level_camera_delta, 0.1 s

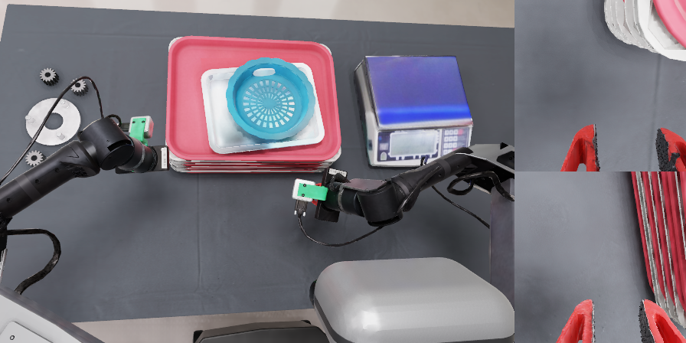R 238 817 189, -25 92 30, 15 -27 95, 18. L -127 828 244, 19 97 15, 98 -20 4, 25. Camera 1010, 12 95 28, 99 -13 0

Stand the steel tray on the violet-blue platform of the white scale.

R492500505508494501499 L495499514503499499499
